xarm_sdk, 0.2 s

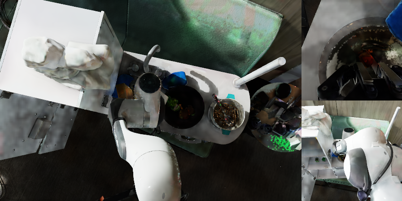R 594 -222 -31, 4 10 -99, 99 -10 3, 32. Camera 406 -201 1051, 16 -6 -99, -33 -95 0
arm.set_servo_cartesian([594.2, -222.3, -31.4, 178.2, -6.0, 84.5])
arm.set_gripper_position(308)

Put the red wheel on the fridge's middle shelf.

arm.set_servo_cartesian([588.4, -224.1, 13.7, 176.3, -5.3, 86.0])
arm.set_gripper_position(0)
